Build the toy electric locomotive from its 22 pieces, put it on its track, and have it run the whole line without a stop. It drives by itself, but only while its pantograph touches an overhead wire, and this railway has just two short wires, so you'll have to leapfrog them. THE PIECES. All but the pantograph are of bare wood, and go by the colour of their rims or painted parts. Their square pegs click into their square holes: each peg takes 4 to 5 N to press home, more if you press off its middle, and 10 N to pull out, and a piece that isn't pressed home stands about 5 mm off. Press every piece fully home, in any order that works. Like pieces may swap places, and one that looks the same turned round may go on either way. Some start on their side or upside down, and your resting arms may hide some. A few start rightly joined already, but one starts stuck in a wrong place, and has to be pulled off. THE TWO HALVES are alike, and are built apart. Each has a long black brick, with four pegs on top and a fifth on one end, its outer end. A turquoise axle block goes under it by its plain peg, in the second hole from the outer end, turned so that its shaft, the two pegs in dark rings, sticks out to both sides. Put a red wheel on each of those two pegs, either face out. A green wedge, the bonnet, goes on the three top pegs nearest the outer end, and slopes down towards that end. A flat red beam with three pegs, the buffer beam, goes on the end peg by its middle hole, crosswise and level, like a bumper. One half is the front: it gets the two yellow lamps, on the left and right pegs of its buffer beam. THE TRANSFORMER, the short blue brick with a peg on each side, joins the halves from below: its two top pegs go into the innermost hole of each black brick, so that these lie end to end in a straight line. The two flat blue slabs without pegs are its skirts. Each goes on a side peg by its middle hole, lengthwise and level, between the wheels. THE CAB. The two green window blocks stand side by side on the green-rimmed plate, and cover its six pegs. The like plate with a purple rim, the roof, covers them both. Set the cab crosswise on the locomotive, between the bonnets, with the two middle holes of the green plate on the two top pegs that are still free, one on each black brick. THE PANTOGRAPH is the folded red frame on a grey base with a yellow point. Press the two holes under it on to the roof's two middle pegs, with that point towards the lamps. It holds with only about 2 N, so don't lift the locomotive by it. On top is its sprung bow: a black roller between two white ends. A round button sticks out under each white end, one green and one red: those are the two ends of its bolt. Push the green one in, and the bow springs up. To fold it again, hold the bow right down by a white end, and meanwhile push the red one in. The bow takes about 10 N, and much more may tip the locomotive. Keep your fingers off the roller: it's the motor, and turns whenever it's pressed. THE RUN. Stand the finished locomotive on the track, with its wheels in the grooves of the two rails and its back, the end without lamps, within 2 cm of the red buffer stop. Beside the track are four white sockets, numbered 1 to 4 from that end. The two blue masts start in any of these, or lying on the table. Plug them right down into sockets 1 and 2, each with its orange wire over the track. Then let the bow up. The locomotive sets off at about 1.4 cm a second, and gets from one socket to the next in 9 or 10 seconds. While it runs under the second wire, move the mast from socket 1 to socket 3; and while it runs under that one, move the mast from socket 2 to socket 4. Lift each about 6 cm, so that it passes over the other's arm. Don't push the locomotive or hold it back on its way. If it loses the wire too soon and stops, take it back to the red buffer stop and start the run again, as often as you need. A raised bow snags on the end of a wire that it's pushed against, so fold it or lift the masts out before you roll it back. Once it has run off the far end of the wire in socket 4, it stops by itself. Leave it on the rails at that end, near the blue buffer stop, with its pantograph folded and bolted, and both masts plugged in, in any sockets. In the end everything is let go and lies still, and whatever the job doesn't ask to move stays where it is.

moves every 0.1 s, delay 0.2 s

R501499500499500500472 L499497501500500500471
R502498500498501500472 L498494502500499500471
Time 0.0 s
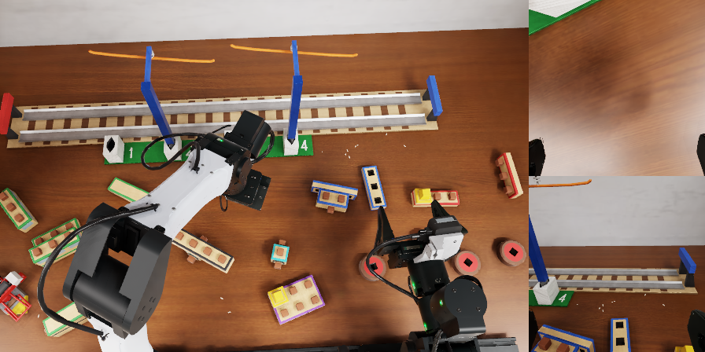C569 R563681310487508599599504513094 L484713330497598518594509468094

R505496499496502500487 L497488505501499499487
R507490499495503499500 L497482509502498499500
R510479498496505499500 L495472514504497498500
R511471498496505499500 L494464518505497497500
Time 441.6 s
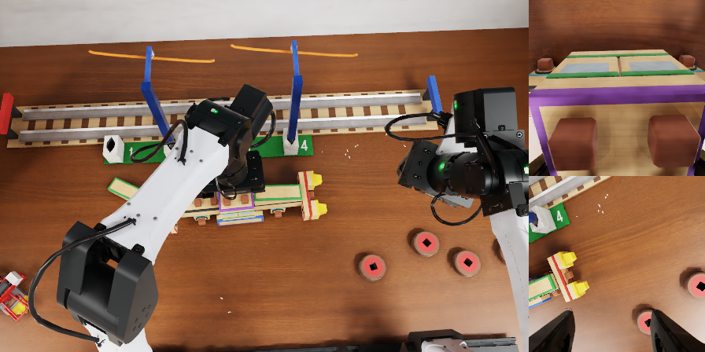C569 R560663316488591539592525469048 L487693323503600502599497510063

L500504499
L500504499
L500504499
L500504499
L500504499
L500504499
L500503499
L500502499
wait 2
L500503500
L500505500499500501490
L500506499
L499506499498500501490
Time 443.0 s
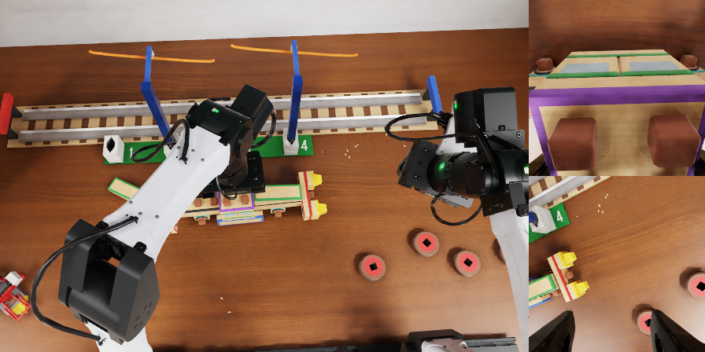C569 R560663316488591539592525469048 L487694323502600501599498510063

L499506499
L499507499498500501490
L499507499
L499507499
L500507499
L500507499
L500507499
L499507499
L499507499
L499507499
L500507498
L500507498
L499507499
L499507499
L499507499
L499508498
L499509498497500502490
L499510498497500502490
L499511498497499502490
L499511498497499502490
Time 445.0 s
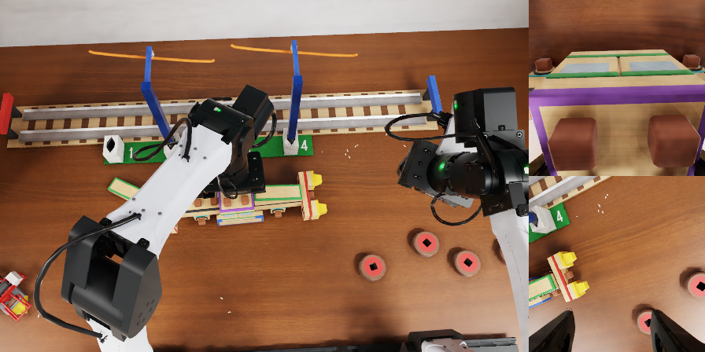C569 R560663316488591539592525469048 L487695323502600500599498510063

L499511498497499502490
L499511498497500502490
L498511498
L498511498
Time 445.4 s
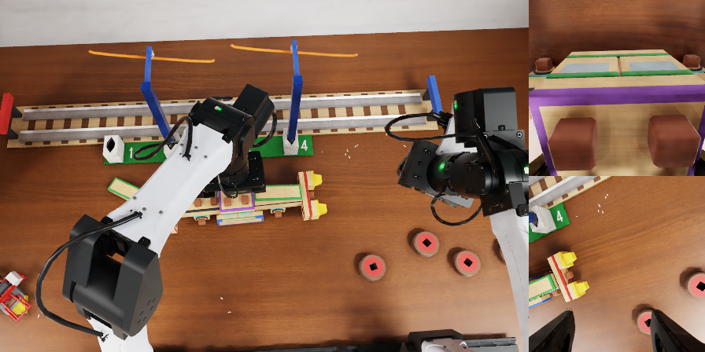C569 R560663316488591539592525469048 L487695323501600499600499510063

L498511498
L499511498
L499511498
L498511498
L498511498
L498511497
L498511497
L498511497
L499511496497499501490
L500511495497499501490
L500511494496499501490
L500511494496499501490
L500511494496499501490
L499510494497500502490
L500511495497500501490
L501511496
L501511497
L501510498498499501490
L500510499
L498511500499500502490
L497510499
L496511499
L495511497497499502490
L495511495497499503490
L497511494496499503490
L497511492496499502490
L498510493496500502490
L500511492496499502490
L501511493496499501490
L502511494496499501490
L502511496497499500490
L502511498
L501511499499499501490
L500511500
L498511500
L496511499498499502490
L497511497497499502490
L499510494497500502490
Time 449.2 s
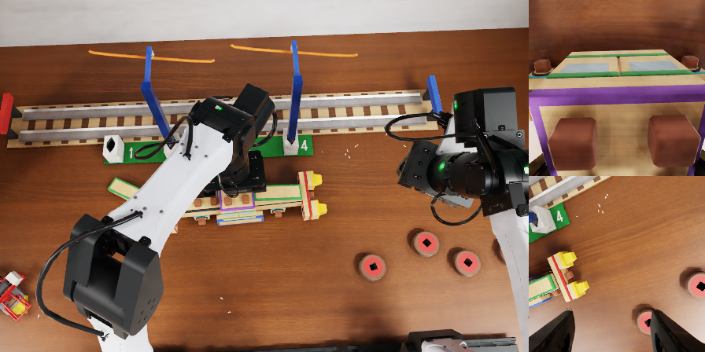C569 R560663316488591539592525469048 L487695323502600500600498510063

L499511495497500502490
L498511495497499502490
L498511495497499502490
L498511495497499502490
L498511495497499502490
L498511495497499502490
L498511495497499502490
L498511495497499502490
L498511495497499502490
L498511495497499502490
L498511495497499502490
L498511495497499502490
L498511495497499502490
L498511495497499502490
L498511495497499502490
L498507497498499501490
L499503498499499501490
L499499499500500500490
L500495501502500499490
L500495501
L500495501
L500495501
L500495501
L500495500
L500495500
L500495500
L500495500
L500495501
L500496500
L500496500
L500496500
L500496500
L500496500
L500496500
L500496500
L500496500
L500496500
L500496500
L500496500
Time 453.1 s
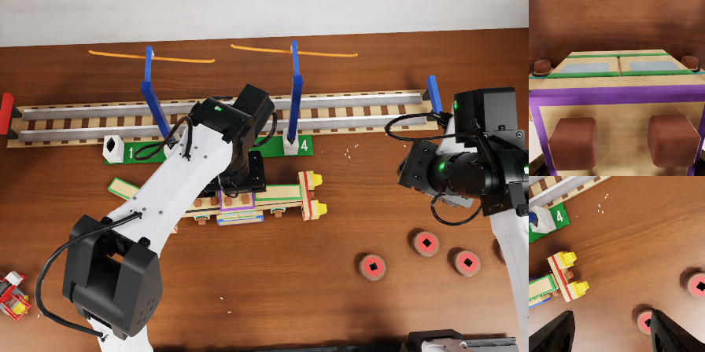C569 R560663316488591539592525469048 L487695323502600500600498510063

L500496499
L500498499
L500499498499500501490
L500501498
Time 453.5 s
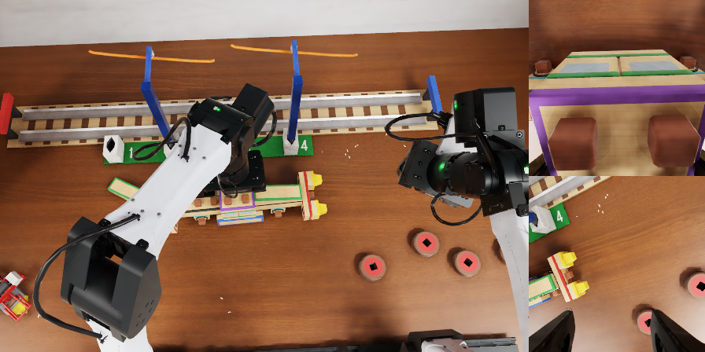C569 R560663316488591539592525469048 L487694323502600501600497510063

L500501498
hold
hold
hold
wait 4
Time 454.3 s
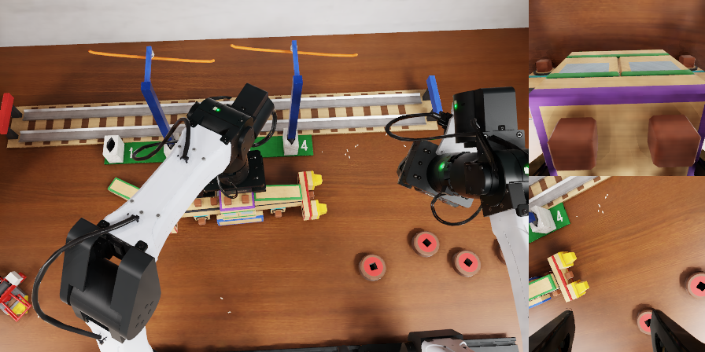C569 R560663316488591539592525469048 L487693323502600501600498509063

L500501502
L500501502
L500501502
L500501502
L500501502
L500501502
L500501502
L500501502
L500503502
L500505501
L499507500498500501490
L499509499497500501490
L499510499497500502490
L499509499497500501490
L499507499
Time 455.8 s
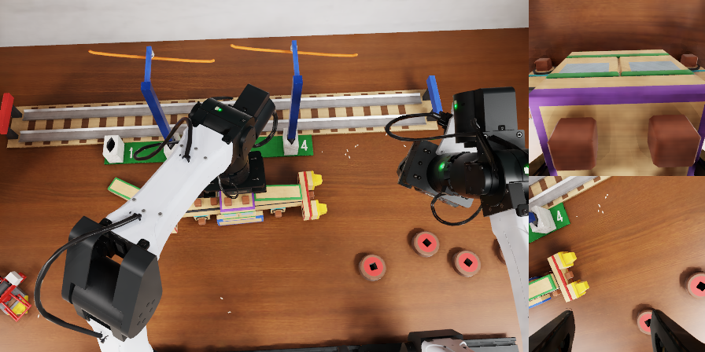C569 R560663316488591539592525469048 L487694323502600500600498509063

L499507500
L500507499
L500507499
L499507499
L499506499
L499507499
L500506499
L500507499
L499507499
L499507499
L499507499
L499507498
L499506499
L499507499
L500506499
L500507499
L499507497
L499506496497500501490
L499507494496500501490
L499507495497500501490
L499507495497500501490
L499506495497500501490
L501506496497500500490
L502507496
L503507498
L503507499498500500490
L503507500499500500490
L501507501
L499507501
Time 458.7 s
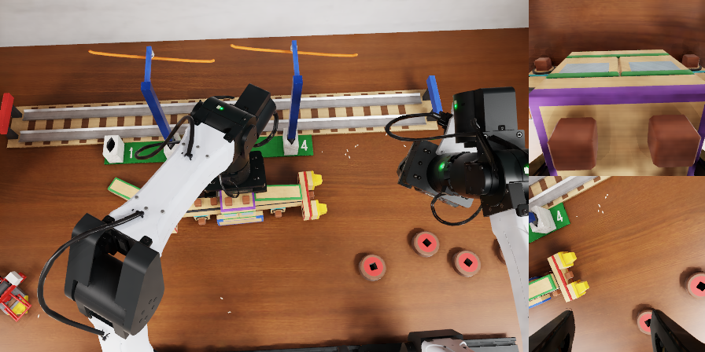C569 R560663316488591539592525469048 L488695323501600499600499510063

L497507501499501501490
L496507500
L495507499498501502490
L496507497498501502490
L496506495497501502490
L497507494496501502490
L499507494496501501490
L501506494497501500490
L503506495
L504506497
L505506499499501499490
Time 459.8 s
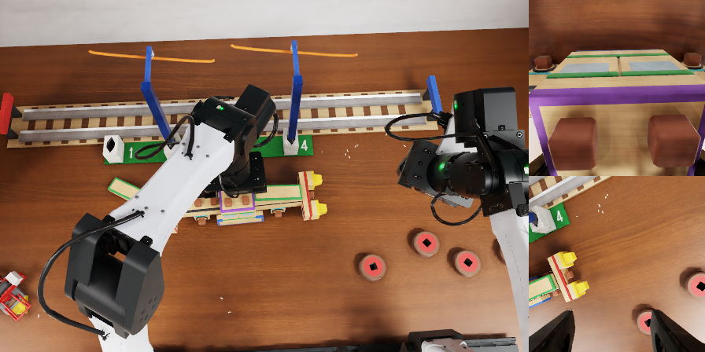C569 R560663316488591539592525469048 L487695322501600498600499510063

L504506501
L503505502501500499490
L501505503
L499505504
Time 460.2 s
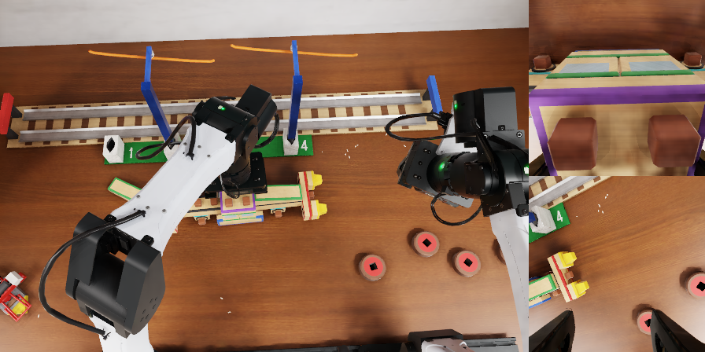C569 R560663316488591539592525469048 L488695322501600498600500510063

L498505500499500500490
L499505496498501500490
L499505496
L499505497
L499505497
L499505497
L499505497
L499505497
L499505497
L499505496
L499504497
L499503498
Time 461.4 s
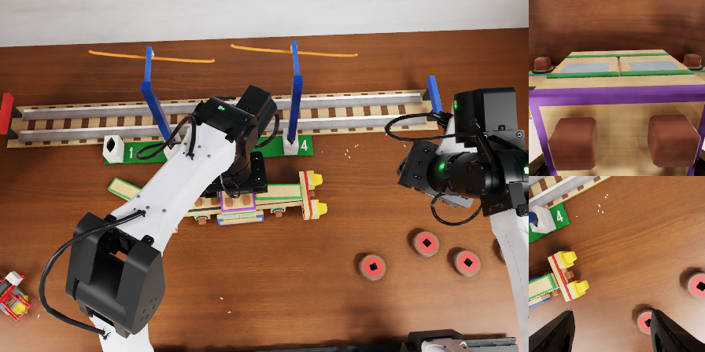C569 R560663316488591539592525469048 L488695323501600499600500510063

L499503498
L499503498
L499502498
L499502498
L499502498
L499502498
L499502498
L499502498
L499502498
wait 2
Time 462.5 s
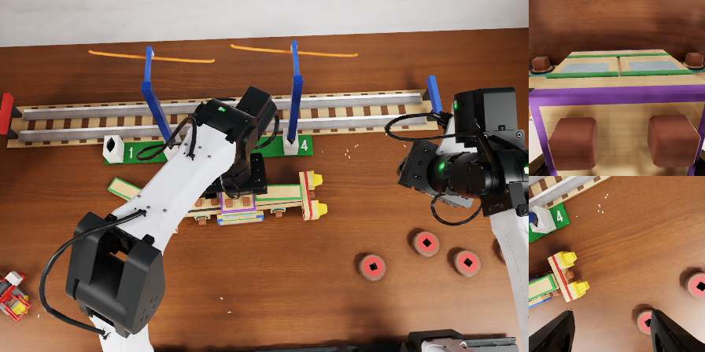C569 R560663316488591539592525469048 L488696322501600498600499509063

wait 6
L498508497498500501490
L497515495496500502490
L495522491494500503490
L493527489493500504490
L492530487492500504490
L492535484490500505490
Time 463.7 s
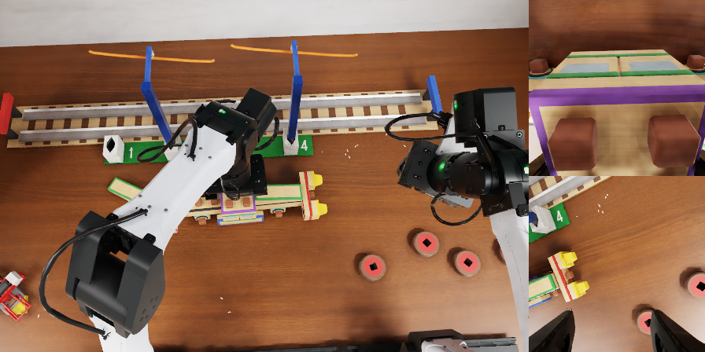C569 R560663316488591539592525469048 L488697322501600499600499509063

L492534485490500505490
L492533485490500506490
L492533486489500506490
L492533486489500506490
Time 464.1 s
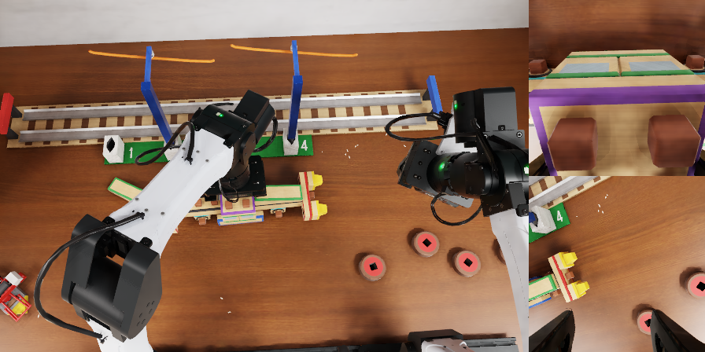C569 R560663316488591539592525469048 L488697322502600500600498509063

L494523491493500504490
L497513495496500502490
L498504499498500501490
L500497501500500500490
L500497502
L500498502
L500498502
L500498502
L500498502
L500498502
L500498502
L500498502
L500498502
L500498502
L500498502
L500498502
L501498503
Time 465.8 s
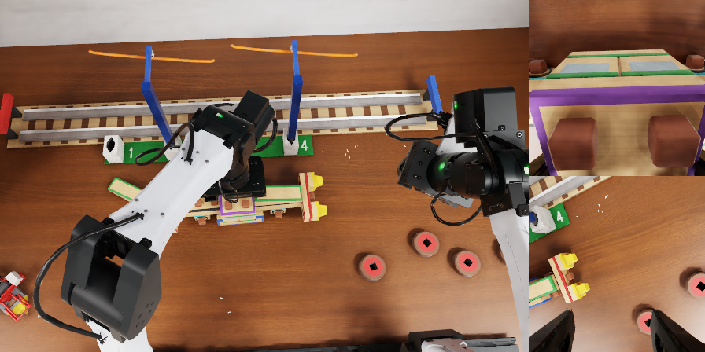C569 R560663316488591539592525469048 L487697322502600500600498508063

L501498503
L501498503501499499519
L501498503501499499519
L501498503501499499516
L502498503
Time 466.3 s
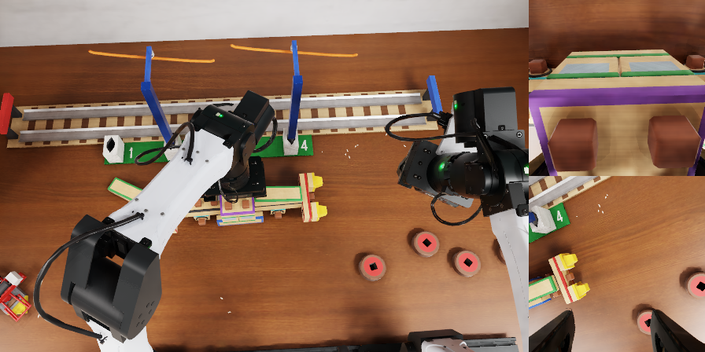C569 R560663316488591539592525469048 L487697322502600500600498508073

L502498502
L502498502
L502495502502500499500
L502492502503500499500
L502485502505500498500
L501478501507500497500
L501467500509500496500
L501459499511500494500
L501460500509500495500
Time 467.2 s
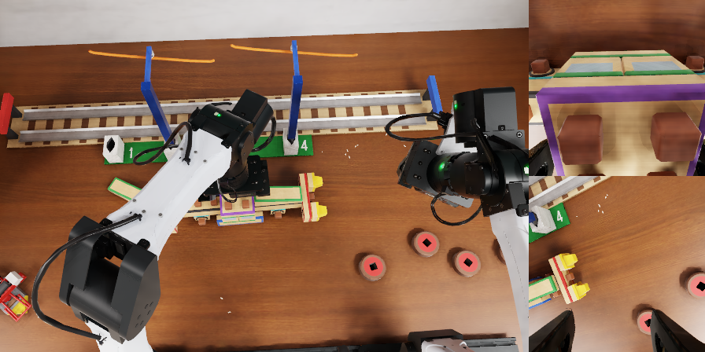C569 R560663316488591539592525469048 L487696322503600501600497509081

L502463501506501497500
L502472503501501500500
L503478504498500501500
L502482508498499501469
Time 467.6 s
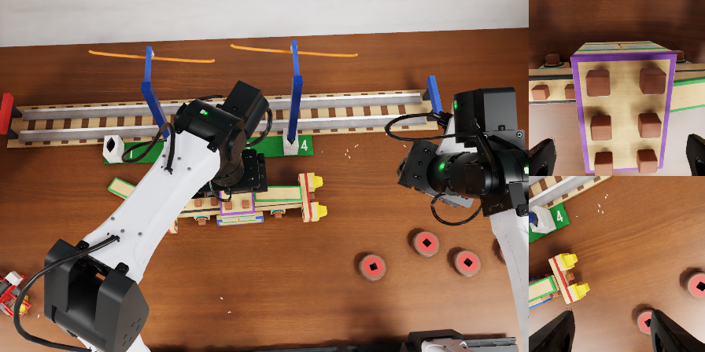C569 R560663316488591539592525469048 L486685321505600506600495508081

L500485510498498501469
L494478513503495497486
L491471517509493494500
L484462519513490492500
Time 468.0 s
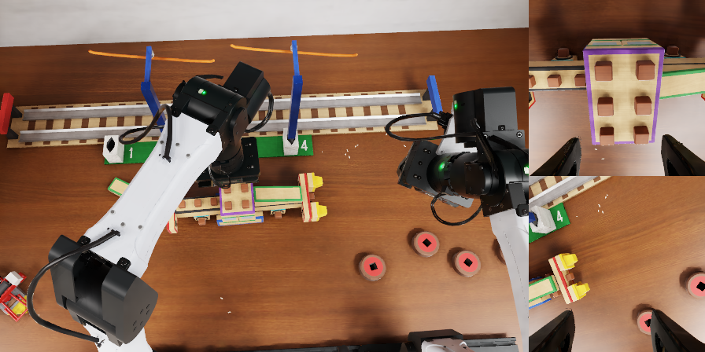C569 R560663316488591539592525469048 L486677323503600503599496510051

L480452517516488490500
L471447518518484489500
L465447518518482488500
L462461518514481490500
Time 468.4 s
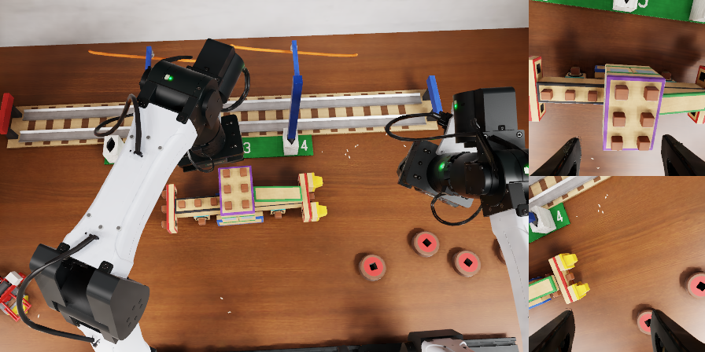C569 R560663316488591539592525469048 L479669329508599513597489520051

L463475516509482492500
L469484513506484493500
L469486512506484493500
L467486512506484493500
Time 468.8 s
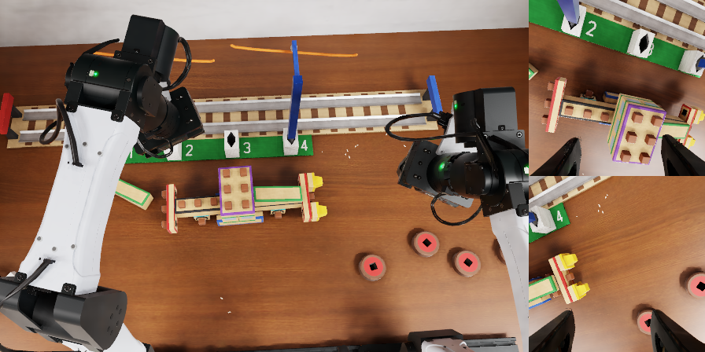C569 R560663316488591539592525469048 L465659335512596527590478537051

L467486511506484494500
L465487510506484494500
L465489509506484494500
L470491507505487495500
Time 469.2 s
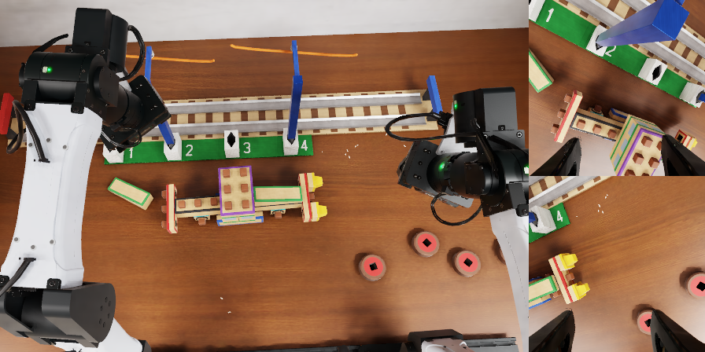C569 R560663316488591539592525469048 L452657339511594531581473552051

L473501506502488495500
L474510506499488495500
L478514506498490495500
L483527505493492495500
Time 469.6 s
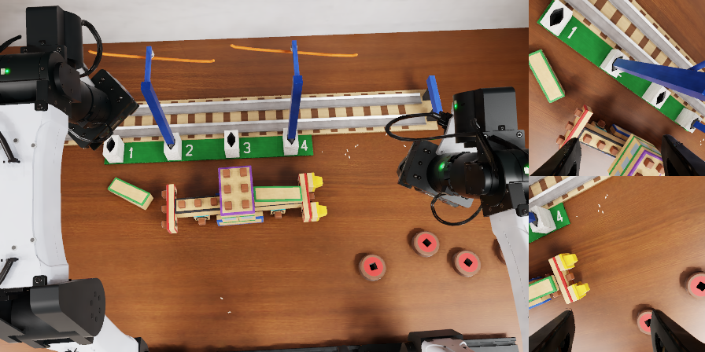C569 R560663316488591539592525469048 L440657340510593535571469563051

L487539503489493495500
L487547502487493494500
L492538501490495495500
L494537499490495496500
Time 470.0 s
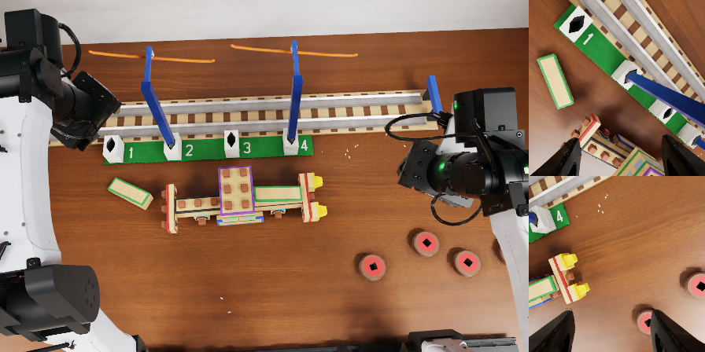C569 R560663316488591539592525469048 L433663342510595530563471572051

L495539496489495496500
L493547495486495495500
L494540496488495495500
L495540493488495495500
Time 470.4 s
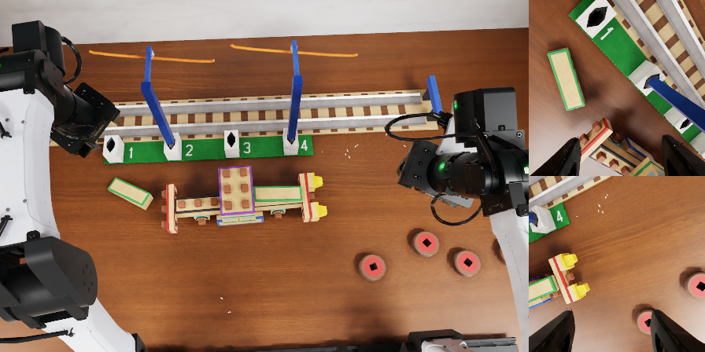C569 R560663316488591539592525469048 L430674342512597520559477577051

L496541490488495495500
L494547488486495495500
L496539491488496496500
L497538489488495495500
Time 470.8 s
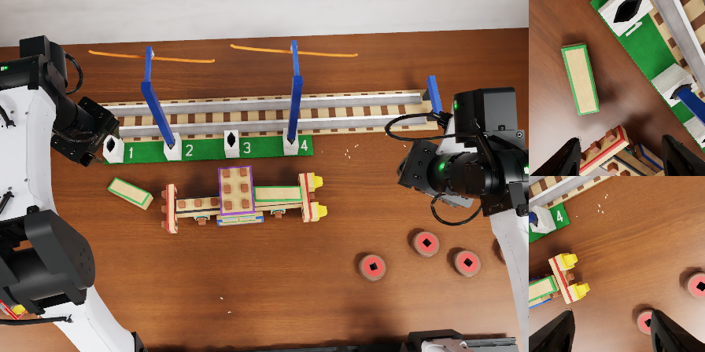C569 R560663316488591539592525469048 L427685340515598508554485582051

L498536488489495495500
L498538486488495495500
L499531488490496496500
L502526491493497497500
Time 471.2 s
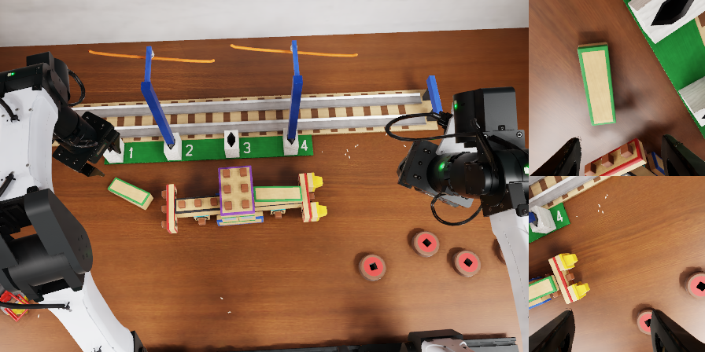C569 R560663316488591539592525469048 L424696337519598497551492586051

L503523492495497498500
L504523492495497498500
L504523492495497498500
L504521492495497498500
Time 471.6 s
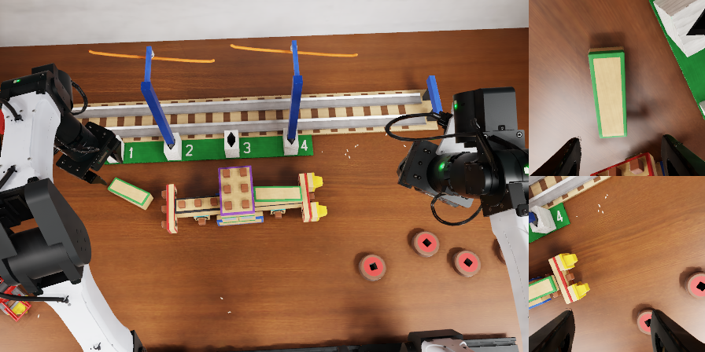C569 R560663316488591539592525469048 L424702335521597492549496587051

L503516493496498498500
L504515494497498498500
L504516495497498498500
L505518493497498498500
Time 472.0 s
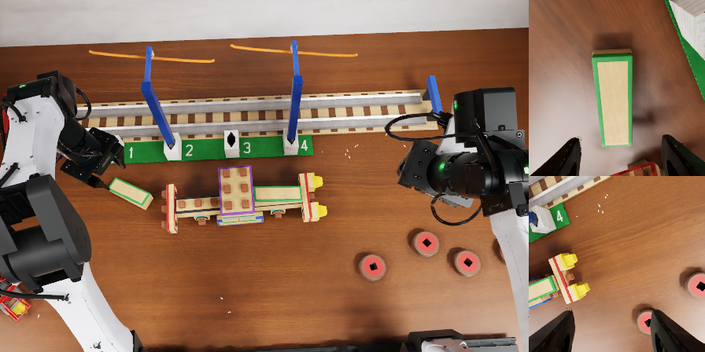C569 R560663316488591539592525469048 L424706335522597491548498588051

L505517493497498499500
L505514493497499499500
L504510495497499499500
L504509496
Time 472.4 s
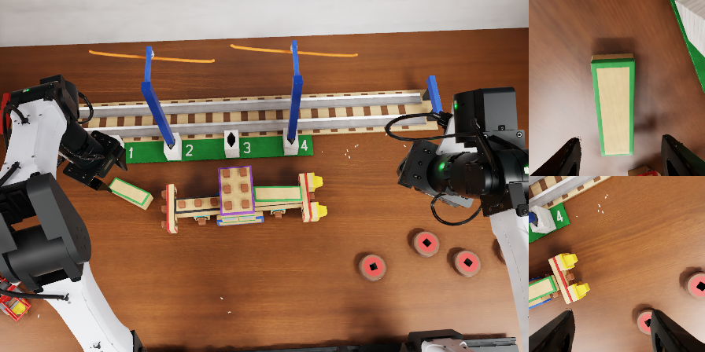C569 R560663316488591539592525469048 L424708334522597490548498588051

L504509496
L504509496
L504509496
L504508496
L504508496
L504509496
L504509496
L504509496
L504508496
L504508496
L505511494497499499500
L506513493497498498500
L507514492496498498500
L507512493496498498500
L506510495497498499500
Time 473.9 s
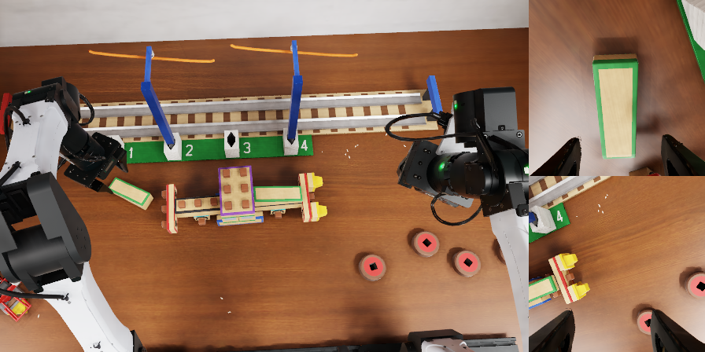C569 R560663316488591539592525469048 L424709334522597490547498588051

L504507497498499499500
L502504498499500500500
L502504499
L502504499
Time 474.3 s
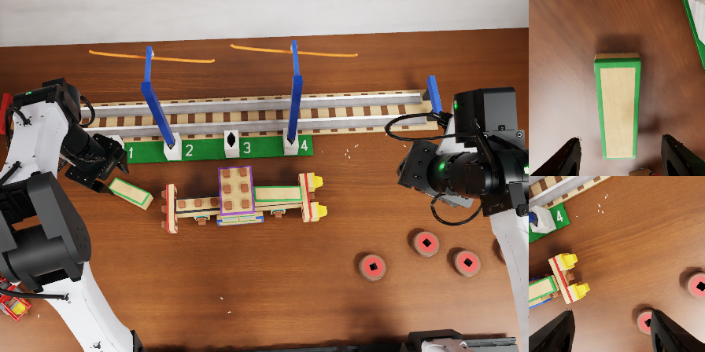C569 R560663316488591539592525469048 L425710333523597490547499588051

L502504500
L502504500
L502504500
L502504500
L502504500
L502504499
L502504498
L502504498
L503504498
L503504498
L502504498
L503507498
L504509497
L505515496
L507519493
L507520493497499499500
L508519492497500499500
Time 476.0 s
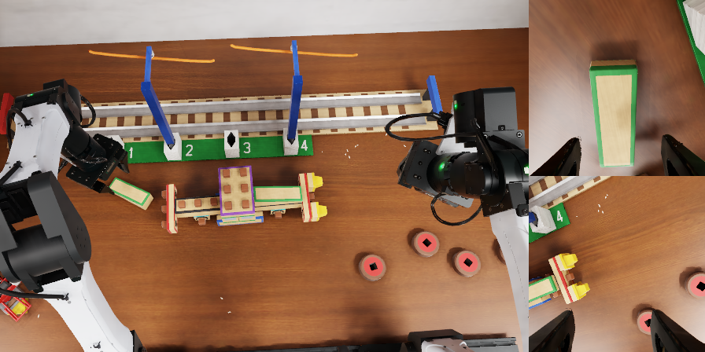C569 R560663316488591539592525469048 L424712334522597491547497588051

L508516493497500499500
L508514493
L507511495
L507511494
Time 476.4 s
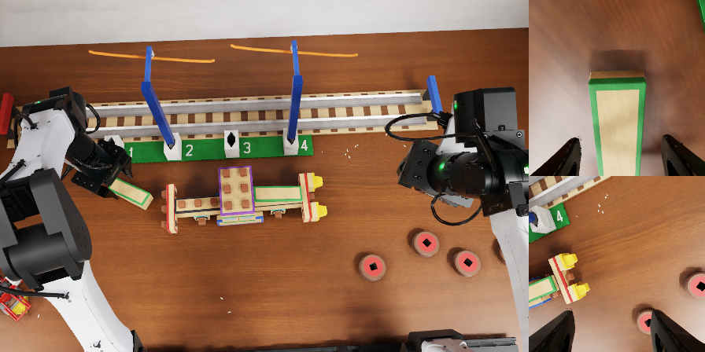C569 R560663316488591539592525469048 L425716333522597491546498589051

L507512494
L508514494
L507511494
L507508494
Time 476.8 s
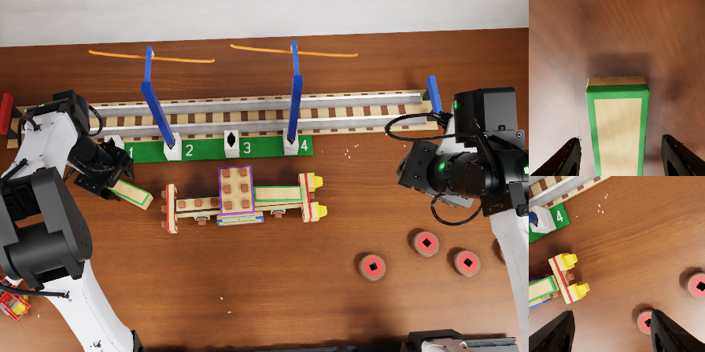C569 R560663316488591539592525469048 L426718333522597491546498589051

L506506495
L506505496
L506505496
L506505496
L505505495
L505505495
L504504496
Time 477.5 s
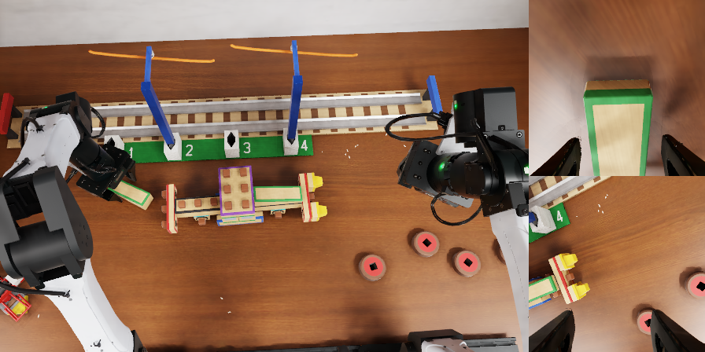C569 R560663316488591539592525469048 L426720333522597490546498589051

L504503497
L504503497
L504504497
L504504497
L504503497
L504503497
L503503497
L503503497
L503503497
L503503497
L504504496
L505504496
L504503497
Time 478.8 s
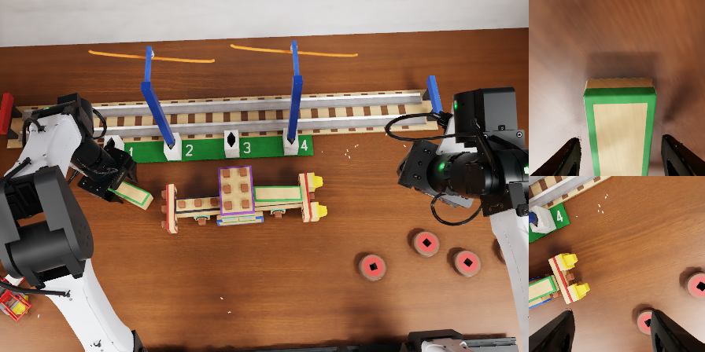C569 R560663316488591539592525469048 L427720332523597489546499589051

L503501499
L501499500
L500498501
L500499501
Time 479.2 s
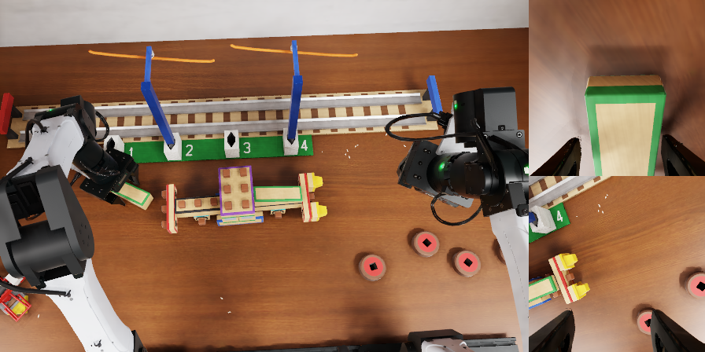C569 R560663316488591539592525469048 L427721331523597488546500589051

L500499503
L500499503
L500498503
L499498503
L499498503
L499498503
L499498503
L499498503
L500498503
L499498503
L499498503
L500498503
L500498503501500500460
L499498503501500500460
L499498503501500500470
L499498503501500500470
L499497503501500500470
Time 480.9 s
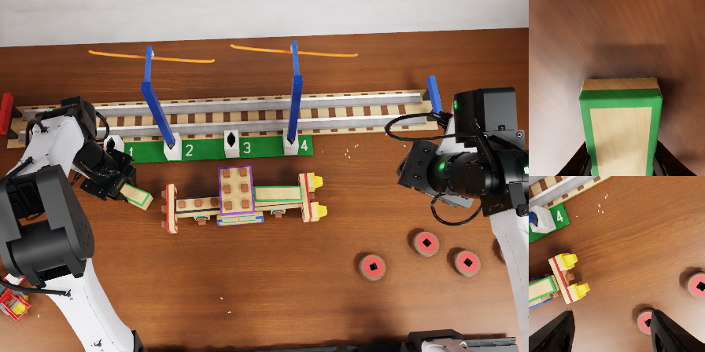C569 R560663316488591539592525469048 L427722331523597488546500589031

L499497503
L499497503
L499497503
L500497503
L500497503
L499498503
L499498503
L499498503
L500497503
L500498503
L500498502
L500498502
L500498501
